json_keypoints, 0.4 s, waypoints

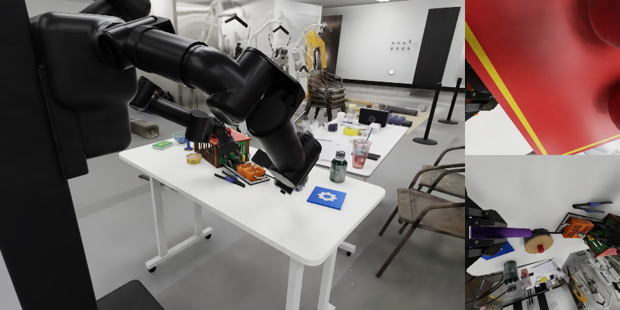R 425 -403 99, 71 39 -58, 67 -14 73, 20. L 552 -12 38, 46 -4 -89, 73 -56 40, 41. Camera -326 -869 542, 66 66 -36, 70 -71 0
{"right": {"points": [339.5, -450.3, 169.1, 411.6, -400.1, 84.9, 438.4, -405.7, 114.0]}, "left": {"points": [497.3, -7.2, 144.5, 574.7, -29.0, 50.3, 530.3, 5.3, 25.8]}}

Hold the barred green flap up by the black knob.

{"right": {"points": [378.2, -443.2, 223.3, 441.2, -391.4, 134.7, 457.2, -395.4, 145.9]}, "left": {"points": [399.6, 34.1, 224.8, 483.2, -10.8, 145.0, 444.6, 22.3, 109.9]}}
